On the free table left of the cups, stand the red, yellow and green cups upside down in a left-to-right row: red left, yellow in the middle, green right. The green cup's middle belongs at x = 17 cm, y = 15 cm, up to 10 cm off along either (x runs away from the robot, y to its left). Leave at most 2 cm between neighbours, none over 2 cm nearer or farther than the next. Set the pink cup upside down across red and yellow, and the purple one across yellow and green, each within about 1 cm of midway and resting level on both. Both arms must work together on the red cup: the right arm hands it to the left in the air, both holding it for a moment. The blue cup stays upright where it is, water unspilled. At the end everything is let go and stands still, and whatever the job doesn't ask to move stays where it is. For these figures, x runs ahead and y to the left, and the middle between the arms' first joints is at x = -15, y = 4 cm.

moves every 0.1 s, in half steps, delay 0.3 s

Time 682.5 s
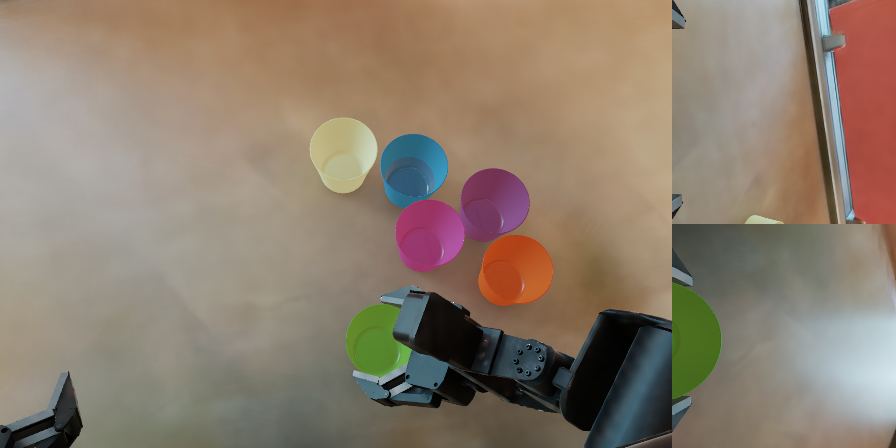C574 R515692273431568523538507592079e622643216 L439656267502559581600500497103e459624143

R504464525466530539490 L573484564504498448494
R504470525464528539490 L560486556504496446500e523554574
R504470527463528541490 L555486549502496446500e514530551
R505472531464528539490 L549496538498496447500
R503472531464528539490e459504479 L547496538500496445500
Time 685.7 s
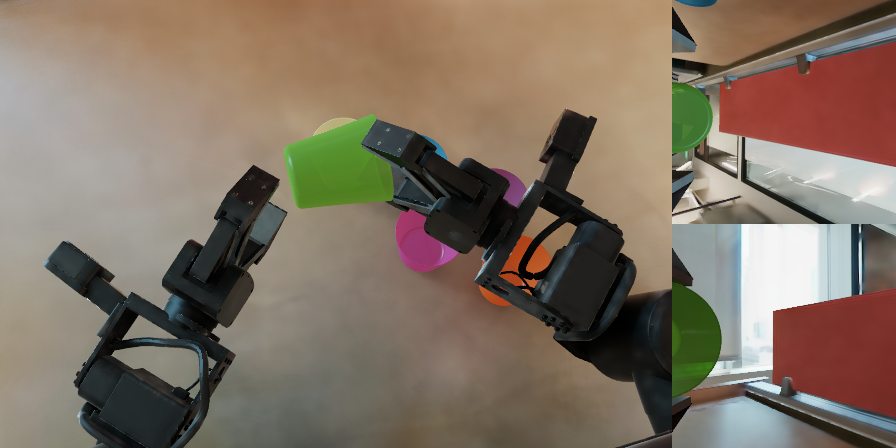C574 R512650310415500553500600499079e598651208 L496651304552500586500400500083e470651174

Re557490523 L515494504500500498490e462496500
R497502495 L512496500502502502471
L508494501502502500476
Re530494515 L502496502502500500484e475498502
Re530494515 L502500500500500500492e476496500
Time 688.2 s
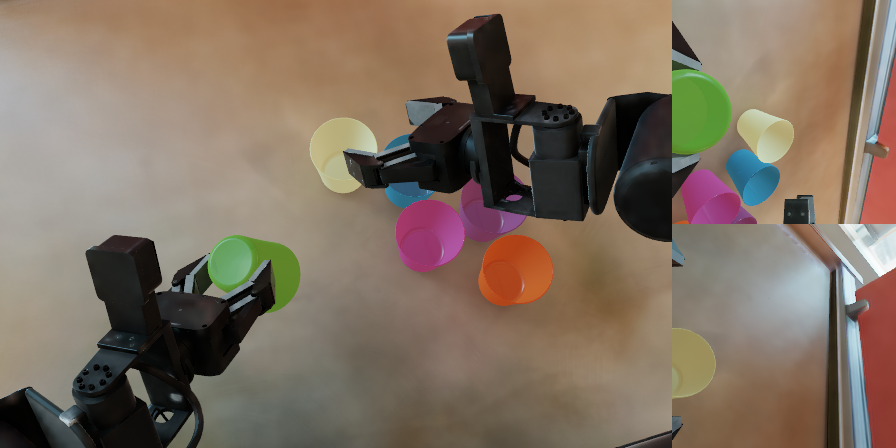C574 R514678325428559537564534569099e619641254 L483681290534563570594471481060e429636177

R491542507514490478500 L506556487500506514490e510510502
R493530503506496491500 L509534493
R501518504 L507516497
R502506502 L505506495
R504500503 L504498499
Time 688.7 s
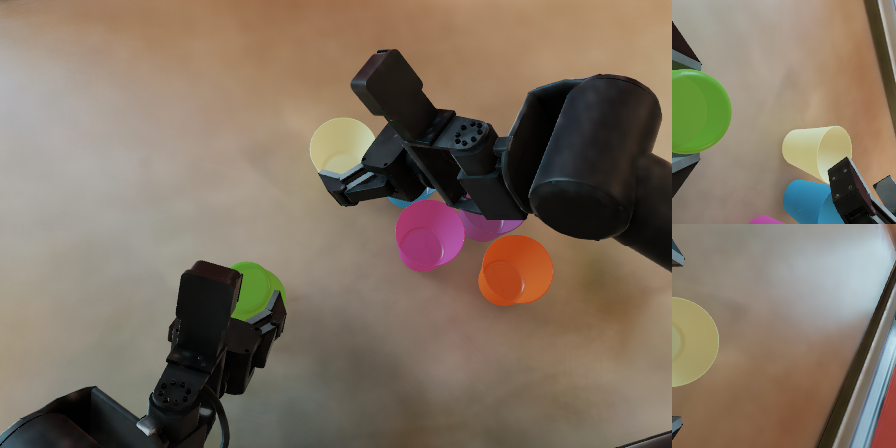C574 R510689328443571542560501580099e611641263 L483696287520571568596501472060e429638181

R504502503 L504500499
R504502503 L504500499
R504502503 L504498499
hold
hold
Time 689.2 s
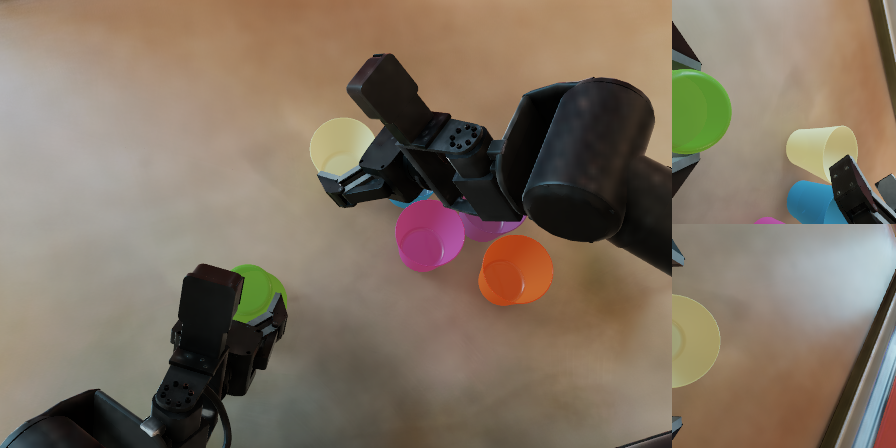C574 R510690328443571542560501580099e611641264 L483697287520571568596500472060e429638180

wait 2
R495504503 L500504498
R491508507 L500508498
R483522507 L498518498
R478532509 L500524498
R485536504 L500522498
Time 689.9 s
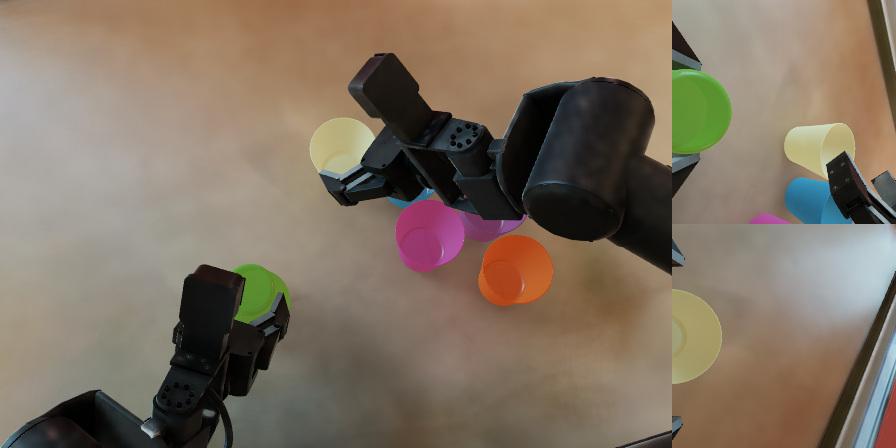C574 R510691329444571542560500580099e611641264 L483697287521570568596500471060e429638180

R491532503 L500516500
R496524499500500500492 L500510502
R496514497500500500492 L500508500
R496506497500498500473 L498510498498500502525
R496502497500498500477 L499510496498500502525
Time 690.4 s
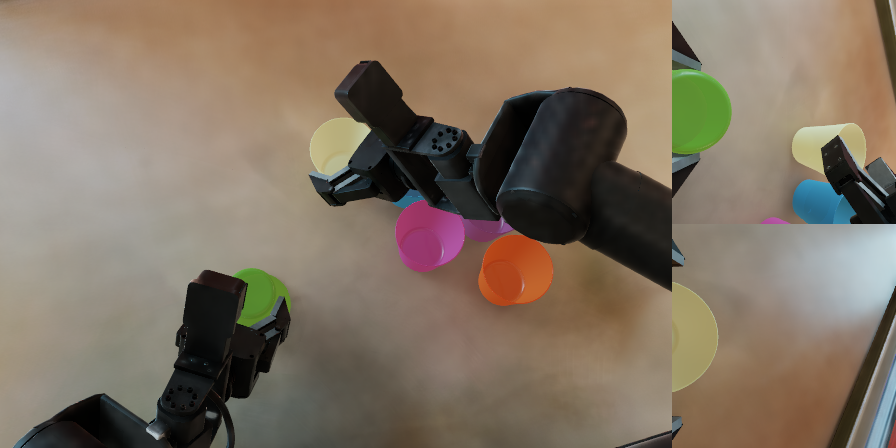C574 R507699331444571543560500580098e607642264 L483701287521570568596500471060e430638180

R498500500500500500485 L500506498498500500518
R498500500500500500492 L500500500500500500505
R498500500500500500492
R498500500500500500492
hold
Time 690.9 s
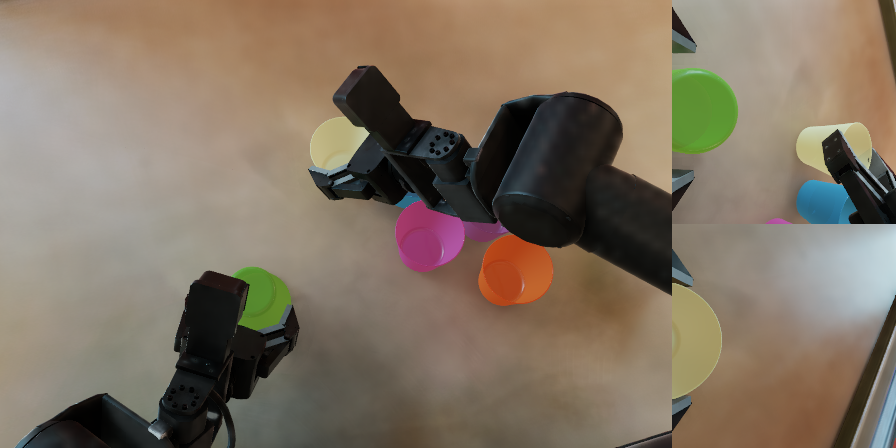C574 R507700330443571542560500580078e607642264 L484702286521571568596500471083e430638180

hold
R500484500 L500486502
R500468500 L500470502
R497436504492506515490 L498432510500498490500
R499414506483512530490 L494404515501496482500
R505424507475518541490 L490400523502490464500
R506442503470522548490 L493412521500486447500e513498470
R506456499466522549490 L489428520499482443500e528506466
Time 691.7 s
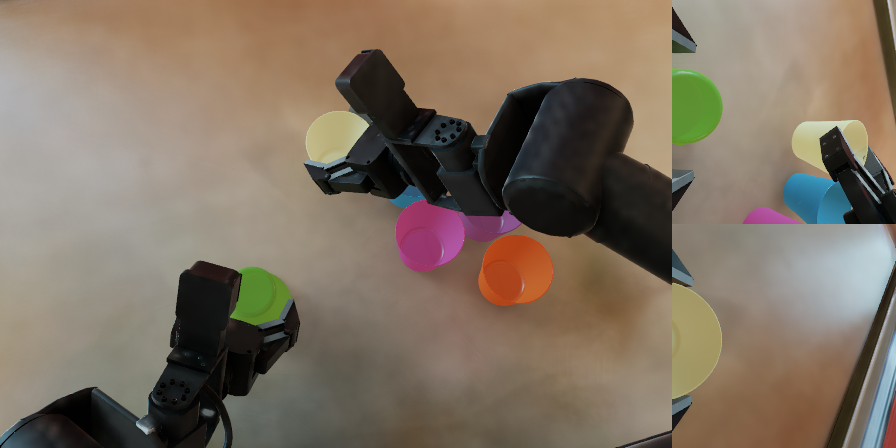C574 R506691330439569540561509579078e608642264 L484693287524570567596494472083e430638180

R505460497466522549490e492530438 L491436519499482443500
R507466495466522549490e484532433 L491446519499482443500
R506468491466522551490 L493450519499482443500
R510470489466522551490 L497454518497482443500
R510468485466522551490 L497456518497482443500
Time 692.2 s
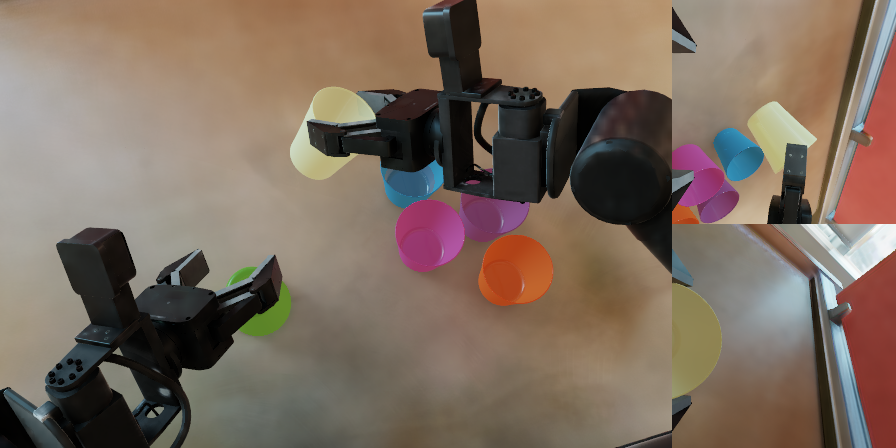C574 R505676330420548536560555558078e609647252 L484672292546553571584449484083e433638174

R511466480466522549490 L501458518499484441500
R512464474466522549490 L503460517499484441500
R514452462466522549490 L507464517497484443500
R518446450466522549490 L511464518497484443500
R521444441476516539490e518488414 L518468517498486449500e563522500
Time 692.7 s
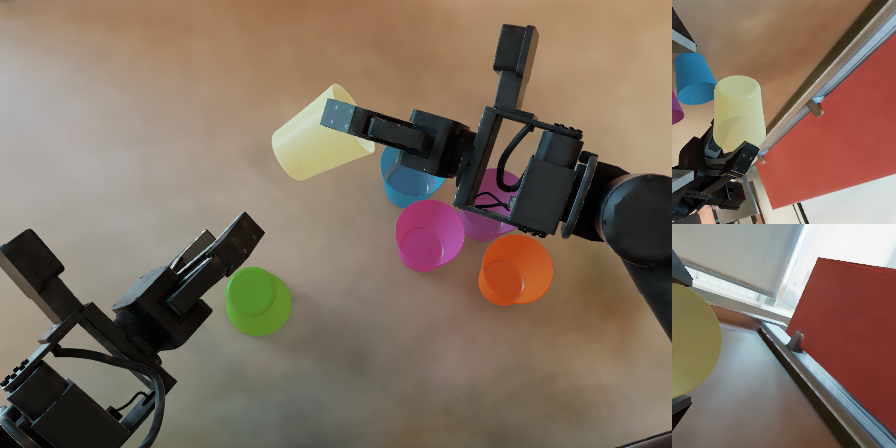C574 R507666326411520542532591525078e605652235 L485659297557525578547412495083e443643171

R522448435482512525490e540478425 L524476516499488457500e555518500
R512464447492504511490 L524486512498494473500
R504478462 L527494506498498486500
R506490485 L515496504501498494500
R505496497e518494503 L506498501
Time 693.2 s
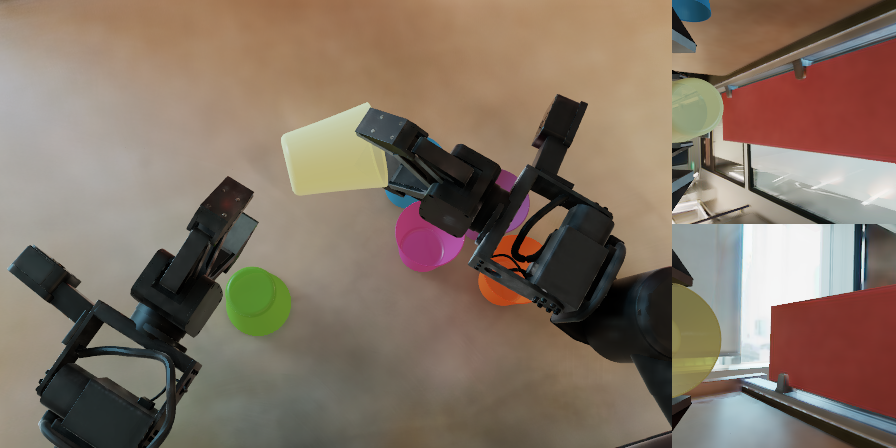C574 R511652313415500553501600501078e606651215 L489651301553502585505400500083e456647171

Re515496506 Le490498500
R498496498 Le490498500
R498494498
R498494498
hold
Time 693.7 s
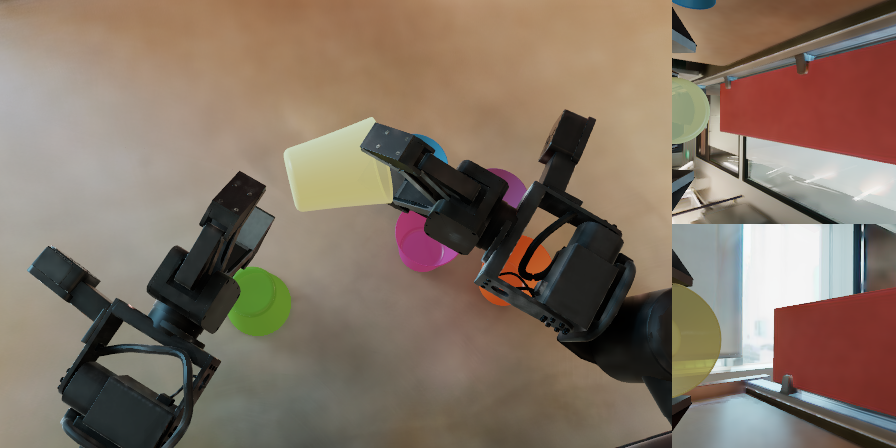C574 R512651310415501553501600500078e608649212 L491651302552500585500400500083e458648171

hold
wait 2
L510500504
L517498507
L533498511
Re522494514 L545496513e504506513
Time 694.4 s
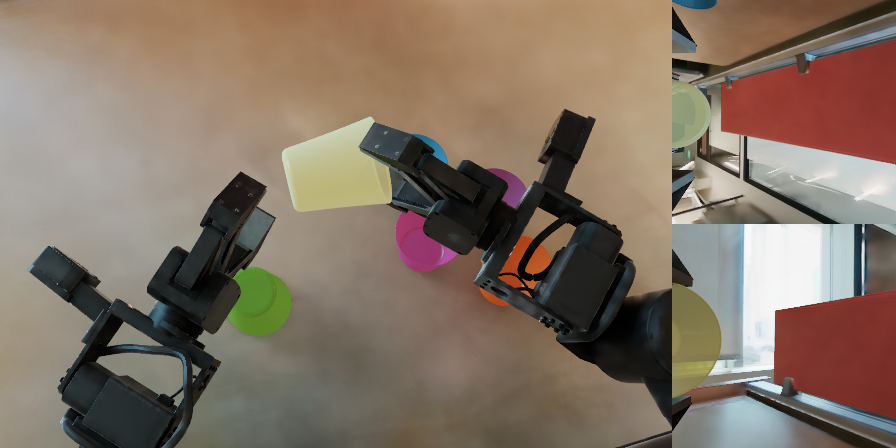C574 R512650310415500553500600500078e609649212 L492651302552500585500400500083e458648171

Re526494514 L543496511e496504512
L537498508
L523500506500502500490
L514498504500500500490
L506502503500500500471e481498505
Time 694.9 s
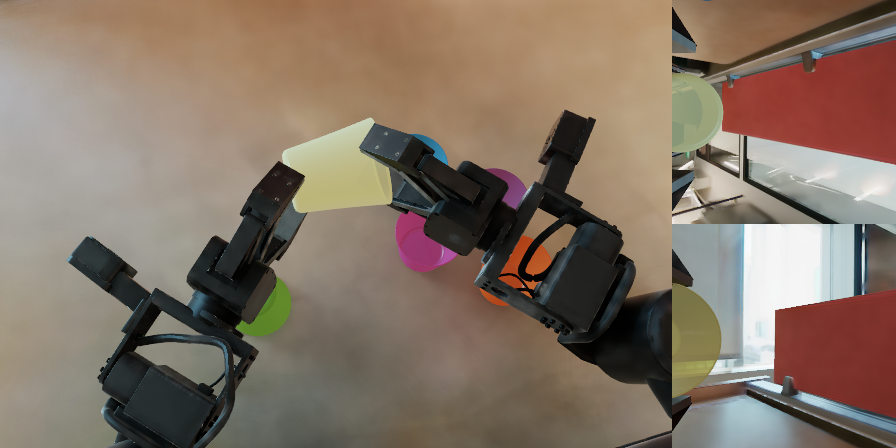C574 R512650310415500552500600500078e611649214 L500650304552500585500400500083e459649173

L504500503500500500476e475496504
Re515496510 L504500501500500500484
Re513496508 L502502500500500500492
R500500498500500500523 L502500500500500500492
R502500500500500500523 L502500500500500500492
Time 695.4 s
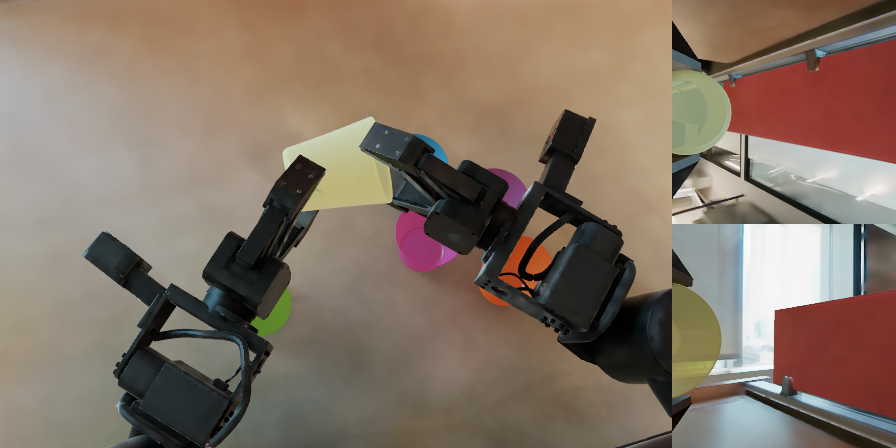C574 R512650310415500553500600500078e612649214 L503650305552499585500400500060e457649174

R516502502500500500517 L486502498
R531504507 L471502493e471490493
R566518504502500490500 L432506479498502510490e440474482
R594530497504498485500 L406510469499504518490
R597542487513496466500 L404514467502508539490
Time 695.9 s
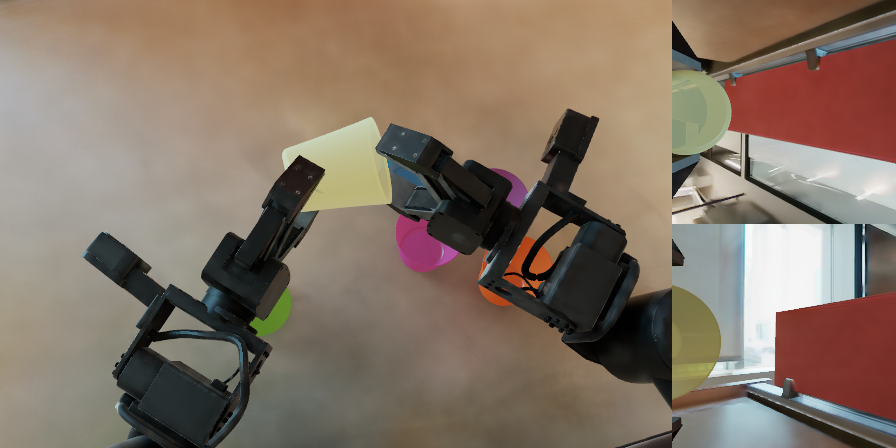C574 R513650310415499552499600501100e615647215 L502650304553499585499400499060e455648174

R589550477520492449500 L416520465501512555490
R573546473523490443500 L432518469503514561490
R561544473523490443500 L444520473503516561490
R551540472523490445500 L455522475503516561490
R547540473523490445500e534458489 L457524477503516561490
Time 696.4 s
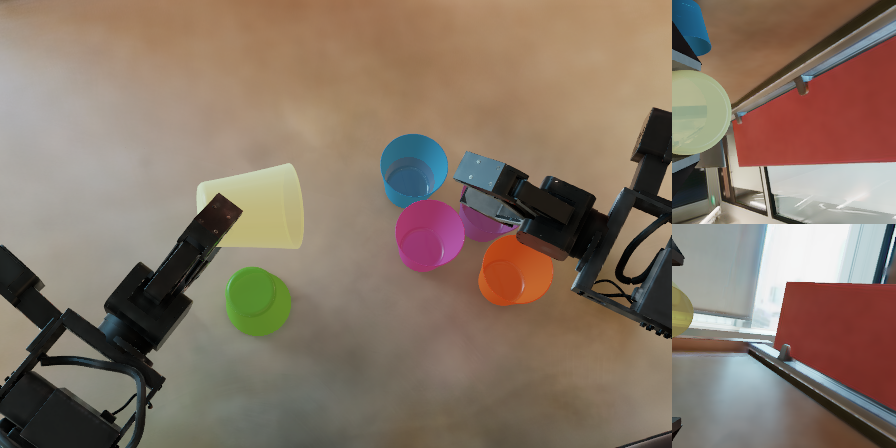C574 R534658307415518549527595513100e631636213 L481654296557516581530405498060e436637169

R541538472523490447500e526464490 L463524476501516561490
R539538474523490447500 L465526478503516561490
R535540471523488447500 L471530477503516559490e473468502
R533540471523488447500 L471536477501516559490e477474504
R529546468522488449500 L475544478501516559490
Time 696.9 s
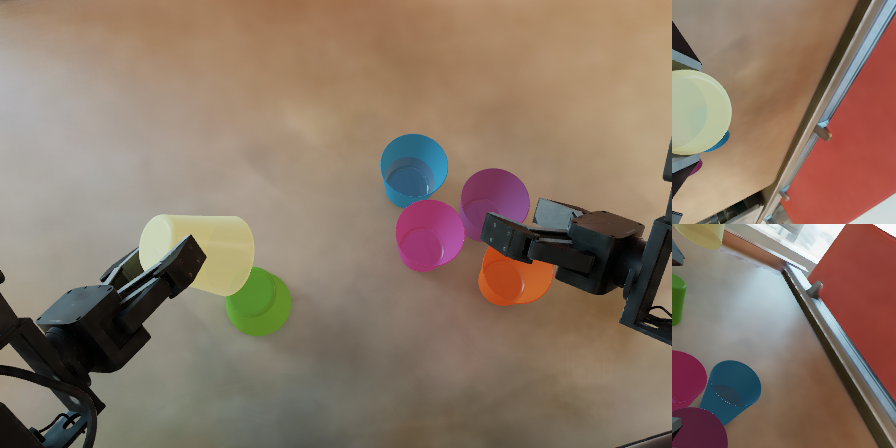C574 R547670300428549549568564535100e642625211 L470661290550546573576436489060e422624169

R525548468522488449500 L475552478503516559490
R519550469517490456500 L488582476500516551490
R510548473513490466500 L494604477499514544490
R504540485507494479500e491514503 L505604483499508522490
R500532490504498490500e490514496 L514590490
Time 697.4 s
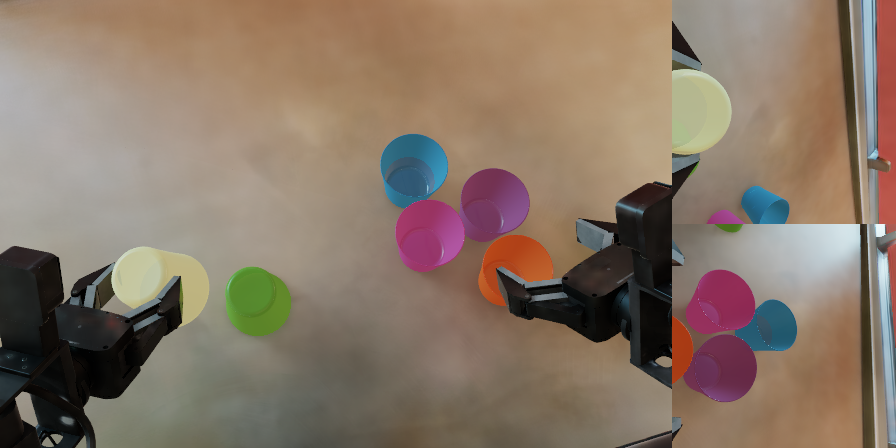C574 R557682294454568557585515551100e646619212 L461674285527567569596486476060e416618171

R498514498 L510564498
R498504498 L508540499e523528497
L504514503e515516496
L502504502
hold
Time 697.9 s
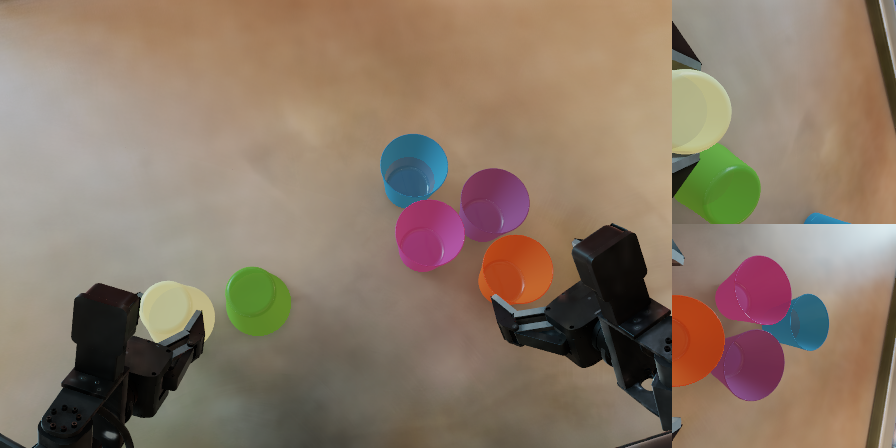C574 R558690291462571559584500555100e645621212 L462695282521571567596500471060e418623173

hold
hold
hold
hold
R495506505 L500504500
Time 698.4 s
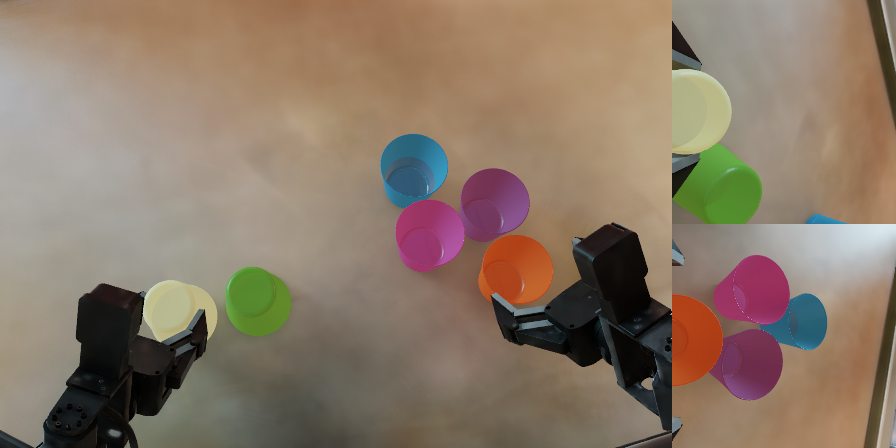C574 R558690291462571559584500555100e645621213 L462696282521571568596500471060e420625173

R492510511 L500508498
R489524517 L502514498
R487536520 L502520500
R490538515 L500518500
R493532509 L500514500
R495524503500500502492 L500508500
